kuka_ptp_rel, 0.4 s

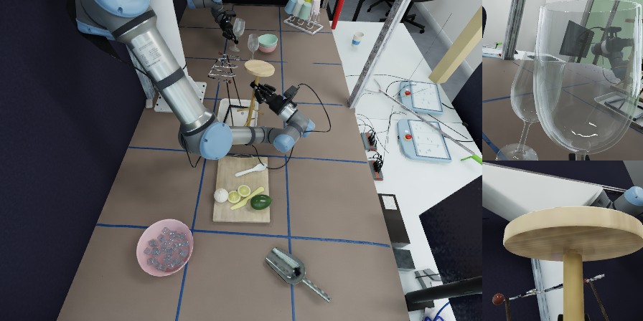R joints 49 -53 52 -50 230 -72, 420 -224 293, -78 54 31, 49 84 -23, 19. L joints -6 -63 -112 -33 -296 153, 290 427 113, 51 -82 -25, -78 -57 27, 9. Camera 413 -1123 1001, -3 57 -82, 100 6 0

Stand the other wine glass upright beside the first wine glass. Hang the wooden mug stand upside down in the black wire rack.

R: PTP_REL {A1 -1.37, A2 0.56, A3 -0.44, A4 1.38, A5 -0.58, A6 -3.27}
R: GRIP(0.0)
L: PTP_REL {A1 -1.30, A2 -0.91, A3 2.43, A4 -0.47, A5 -0.75, A6 3.92}
L: GRIP(0.0)
